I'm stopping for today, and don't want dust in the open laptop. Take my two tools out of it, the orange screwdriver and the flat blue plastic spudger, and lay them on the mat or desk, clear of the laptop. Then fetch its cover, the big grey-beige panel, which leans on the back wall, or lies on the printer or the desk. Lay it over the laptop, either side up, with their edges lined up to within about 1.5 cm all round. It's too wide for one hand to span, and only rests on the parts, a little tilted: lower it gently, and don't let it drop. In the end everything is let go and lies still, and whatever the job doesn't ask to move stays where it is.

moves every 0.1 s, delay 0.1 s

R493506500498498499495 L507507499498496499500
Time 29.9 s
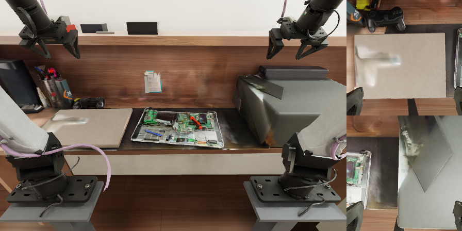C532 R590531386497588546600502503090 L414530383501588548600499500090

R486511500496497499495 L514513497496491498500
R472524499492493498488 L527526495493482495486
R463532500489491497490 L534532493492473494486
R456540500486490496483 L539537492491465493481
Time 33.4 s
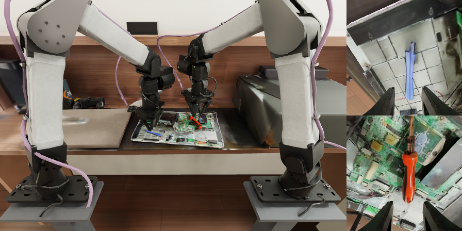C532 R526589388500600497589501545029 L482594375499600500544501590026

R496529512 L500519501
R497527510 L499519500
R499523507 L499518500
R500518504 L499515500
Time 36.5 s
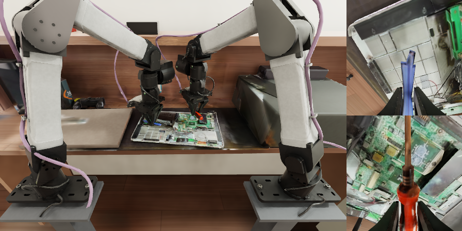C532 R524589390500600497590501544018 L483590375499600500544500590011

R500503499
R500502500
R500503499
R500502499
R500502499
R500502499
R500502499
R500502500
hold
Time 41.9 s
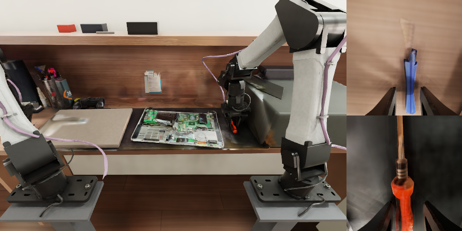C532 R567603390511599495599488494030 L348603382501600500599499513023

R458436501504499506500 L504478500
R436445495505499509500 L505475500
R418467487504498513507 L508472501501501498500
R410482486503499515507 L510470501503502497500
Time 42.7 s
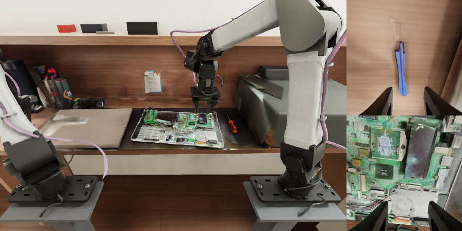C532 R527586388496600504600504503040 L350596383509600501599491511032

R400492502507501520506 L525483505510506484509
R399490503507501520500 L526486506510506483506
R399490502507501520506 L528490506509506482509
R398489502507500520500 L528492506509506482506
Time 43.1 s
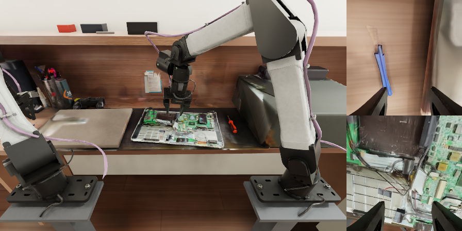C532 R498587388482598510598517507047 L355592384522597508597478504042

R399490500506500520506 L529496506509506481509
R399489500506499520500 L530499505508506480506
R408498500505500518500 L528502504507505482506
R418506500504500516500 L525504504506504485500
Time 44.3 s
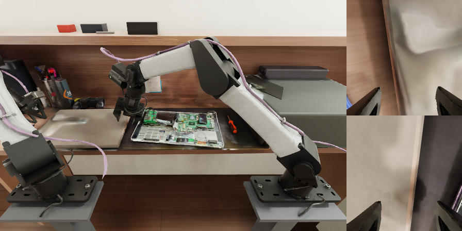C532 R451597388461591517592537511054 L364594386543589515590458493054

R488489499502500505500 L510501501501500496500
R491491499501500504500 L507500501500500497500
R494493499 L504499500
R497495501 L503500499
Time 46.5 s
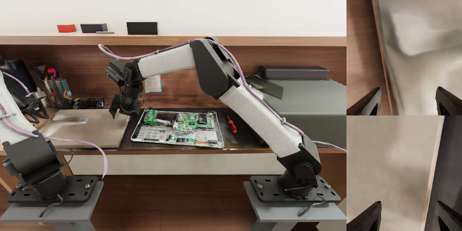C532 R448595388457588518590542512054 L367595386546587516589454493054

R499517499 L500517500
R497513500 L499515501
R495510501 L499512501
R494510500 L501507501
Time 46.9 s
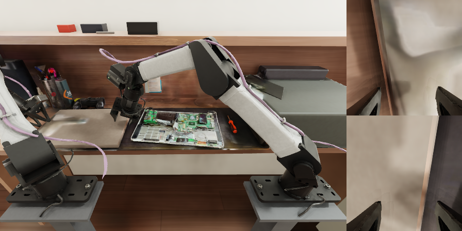C532 R448597388457589518590541511054 L368598386547587515588453493054

R493510500 L504505501
R491510499 L506503502
R489510499 L506501502
R489510498 L504498503503500502500
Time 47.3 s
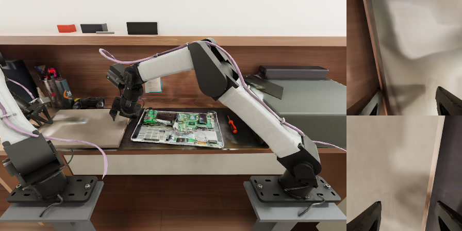C532 R447597389456588519590543511054 L370601385548587514588453493054

R490510496 L505495502503500502500
R492511495 L506495502502500502500
R495512495500499497500 L508495503
R497513496500499497500 L507495502
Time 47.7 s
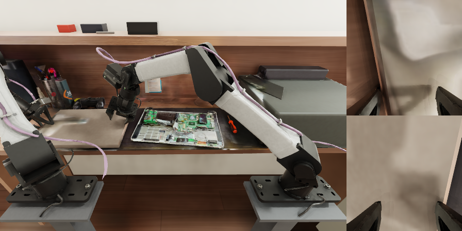C532 R443597389455587519589544511054 L370601386547587515588454493054

R499512496500500497500 L506494502
R499512497500500497500 L504494502
R499512497 L503494501
R499511498 L503494501
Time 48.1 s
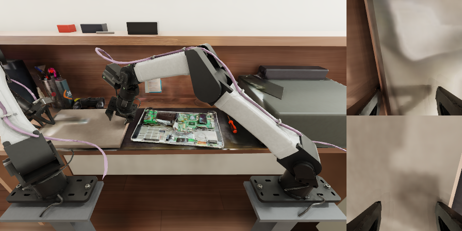C532 R443597389455587519589543511054 L371601386547587515588454493054

R500511498 L503494501
R501510498 L503494501
R501509498 L503495501
R502509498 L503495501
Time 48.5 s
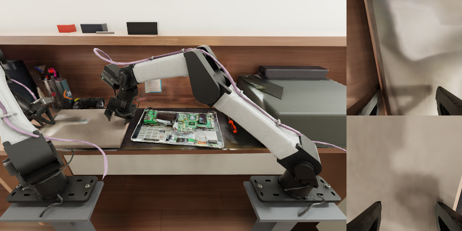C532 R442597389456587520590543512054 L371601386546588515589455493054

R502509498 L502495501
R503509498 L502495501
R503509498 L502495500
R503509498 L502495500
R503509498 L502496500
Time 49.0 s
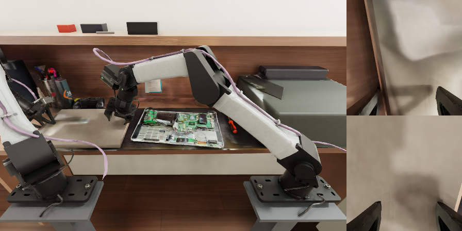C532 R442597389456587520590543512054 L371601386545588516589455493054

R503509498 L502497500
R503509498 L502499500
R503509498
R503509498
R503509498
R503509498
R503509498
R503509498
R503509498
R504504498
R506498498
R511497498
R517496498
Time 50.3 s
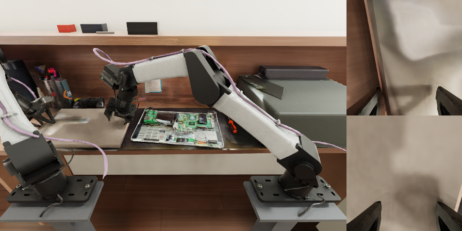C532 R442597389456587520590543512054 L371600386545588516589455493054

R521497498
R524498499
R520501499 L497501501
R518505499498499498500 L495502501
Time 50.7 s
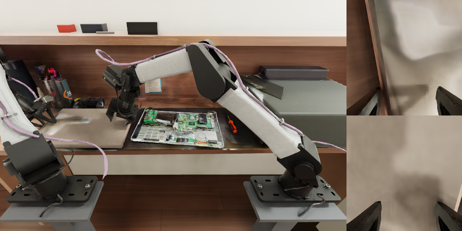C532 R444597388455587521589544513054 L373599386548586515588452493054

R516509500498499497500 L493503501501500503500
R516514500497499496500 L493503501501500503500
R515516500497500496500 L493503501501500503500
R516519499497500495500 L493503501501500503500
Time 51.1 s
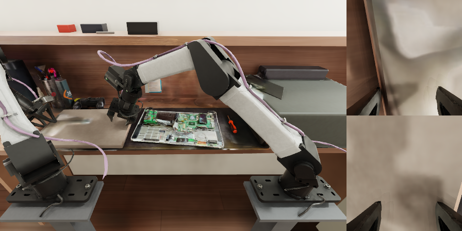C532 R445597387453586521588545513054 L374599386548586516588452493054

R514519499496500495500 L493503501501500503500
R513519500496500494500 L493503501501500503500
R511518500496500494500 L495503501
R509517500496500494500 L497502501
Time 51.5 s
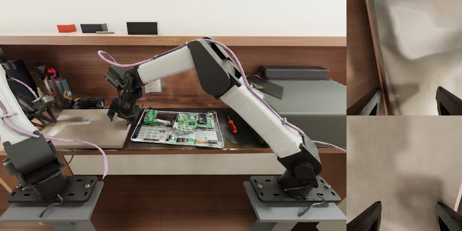C532 R445597387453585522588545514054 L373599386548586516588453493054

R507517500496500495500 L499502500
R505516499497500495500 L501501498
R504516499497500496500 L502501497
R503516499497500496500 L503501497
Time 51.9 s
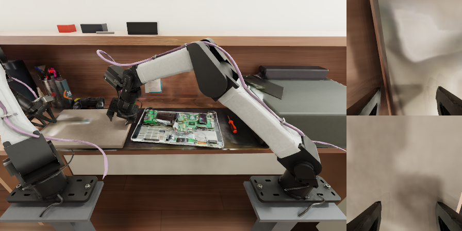C532 R444597388454586521589545513054 L373600387547587517588454492054

R505516500497500496500 L502500498
R507516500497500496500 L501500498
R508516499497500495500
R508516499497500496500
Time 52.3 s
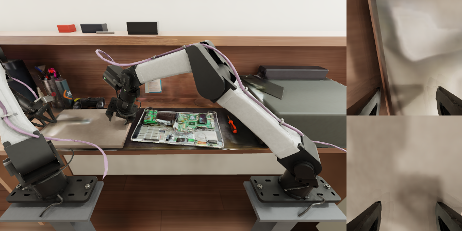C532 R443597388453586521588545513054 L373600387547587517589454492054

R508516499497500496500 L501500498
R509516499497500496500
R509516499497500496500
R509516499497500496500
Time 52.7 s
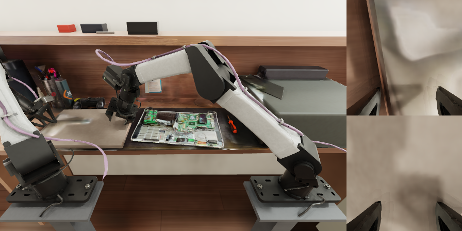C532 R443597388454586521589544513054 L373600386546587517589454492054

R508516499497500496500
R509516499497500496500
R509516499497500496500
R509516499497500496500
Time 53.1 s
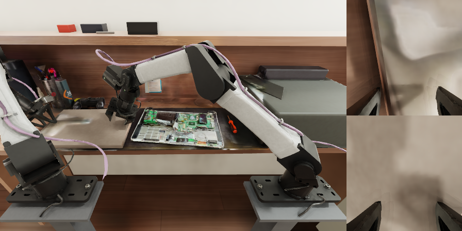C532 R443597388454586521589544513054 L373600386546587517589454492054

R508505499497500496500
R508494499497500496500
R508487499497500496500
R510479499497500497500
R514478500
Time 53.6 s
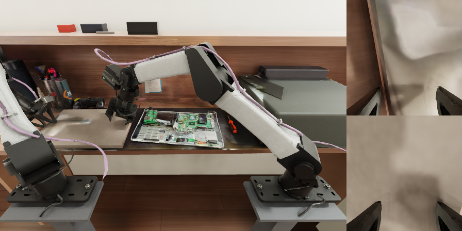C532 R443597388455587520590543513054 L373600386546587516589455493054

R516477502
R518479502
R522481501
R518484503
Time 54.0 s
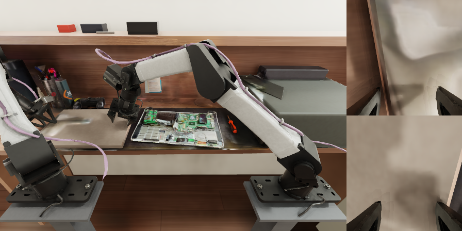C532 R447597386458589518591540512054 L373600386546587516589455493054

R512487505
R509489506
R508492506
R508492506
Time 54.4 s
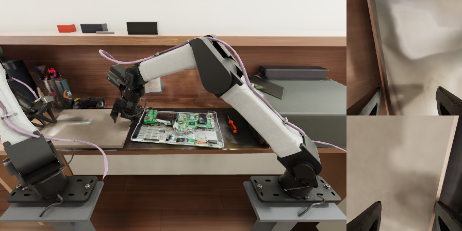C532 R449597386457589518590541512054 L373600386546587516589455493054

R508492506
R508492506
R508492506
R508492506
R508492506
R508492506
R508492506
R508486506
R508480506
R508475506
R508470506
R507470507
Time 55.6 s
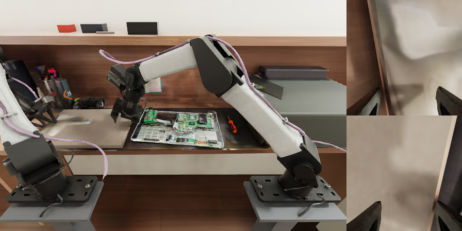C532 R450598385459589517591540512054 L373600386546587516589455493054

R501467509503500503500
R499468510503500505500
R498470510504500505500
R498471510504500505500
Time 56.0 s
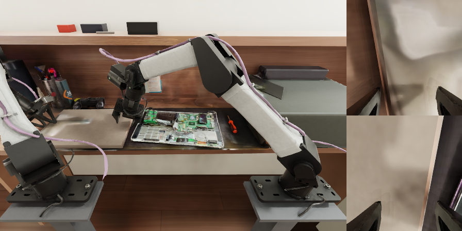C532 R452597385461591516592537511054 L373600386546587516589455493054

R497471510504500505500
R497471509504500505500
R497473508503500505500
R498478504503500504500
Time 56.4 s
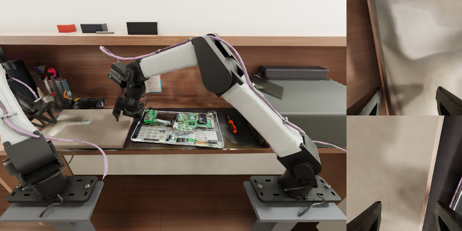C532 R452595386460590517592538511054 L373600386546587516589455493054

R497482502502500504500
R497489500
R498498499
R499504499
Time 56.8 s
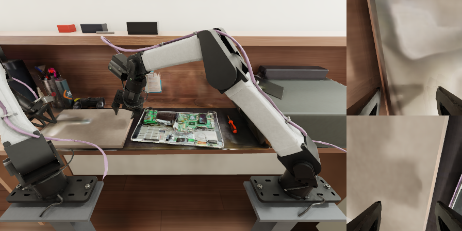C532 R451589388457588519590541512054 L373600386546587516589455493054

R499505499
R499505499
R499506499
R500506499
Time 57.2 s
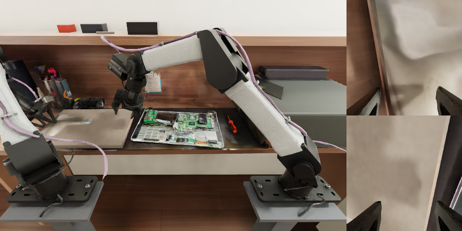C532 R451589388457588519590542512054 L373600386546587516589455493054

R501506498
R501506498
R501505498
R501504499
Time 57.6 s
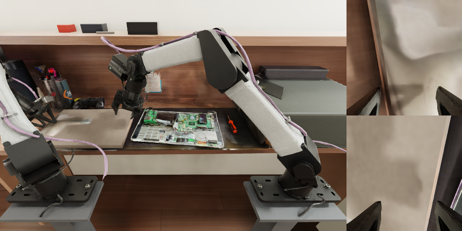C532 R451589388456588519590542512054 L373600386546587516589455493054

R501504499
R501504499
R501503499
R500502500
R500502500
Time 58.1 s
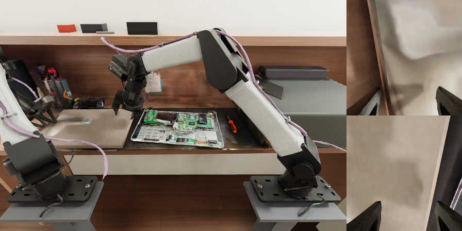C532 R451590388457588519590542512054 L373600386546587516589455493054

hold
R500507500
R500513500
R500520500
R499525500
R498526501
R497526501
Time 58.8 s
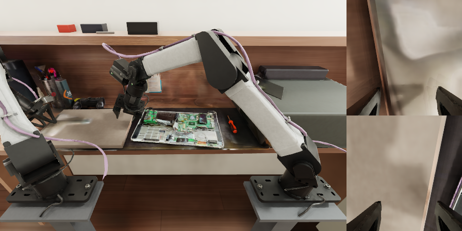C532 R452594387457588518590541512054 L373600386546587516589455493054

R497525501
R498523501
R499517501
R500514500
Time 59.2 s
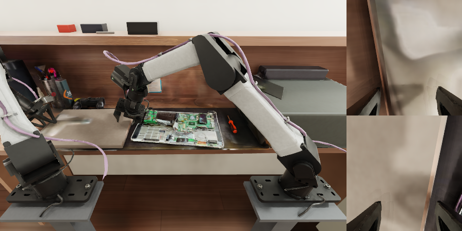C532 R451598387456588519590542512054 L373600386546587516589455493054

R500512500
R500511500
R500511500
R501511500
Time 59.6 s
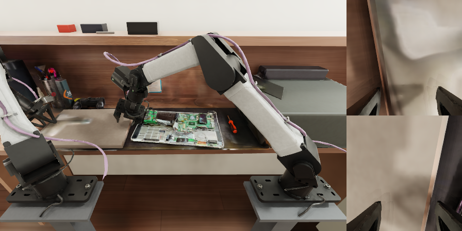C532 R451598388456588519590543513054 L373600386546587516589455493054

R501510500
R501506500
R500503499
hold
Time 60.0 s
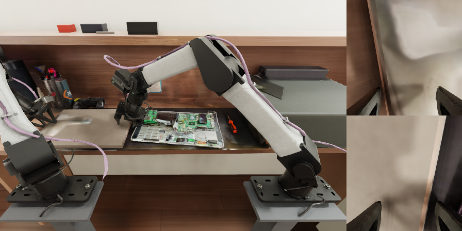C532 R451601387457588519590542512054 L373600386546587516589455493054

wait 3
R500501500
R499501500
R497501500 L501500500
R496501501
R494499501 L502500501
R493500501 L502500501
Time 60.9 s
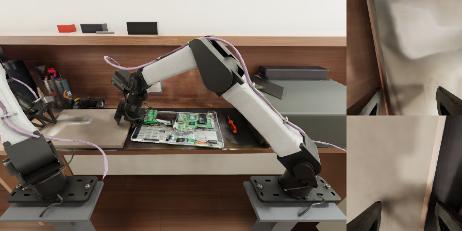C532 R451602388457588519590542512054 L373600386546587516589454493054

R494500500 L503499501
R494500499 L503499501
R493500499 L504499501
R492499498 L505499501
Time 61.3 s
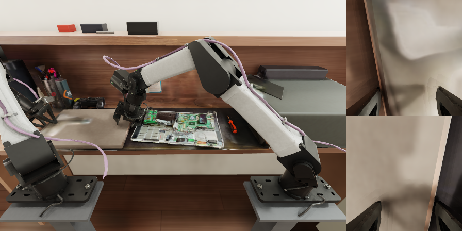C532 R450602388457588519590542511054 L374600386546587516589455493054

R491499498 L506499501
R489498498 L507499501
R489498498 L507499501
R490498498 L507499501
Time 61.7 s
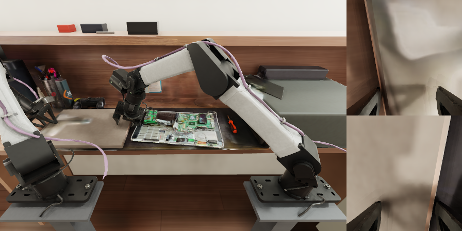C532 R450602389458589518591540510054 L374600386545588517589456493054

R490498497 L507499501
R490498497 L507499501
R490498497 L507499500
R490498497 L507499500
R490498497 L507499500
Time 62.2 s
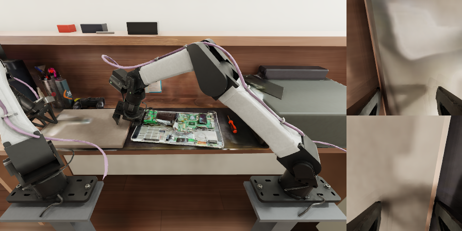C532 R450602389459589518591540510054 L374600386544588517590457493054

R490498497 L506499499
R490498498 L506499499499500497500
R491498498501498502500 L506499499499500497500
R491498498501498503500 L506498499499500497500
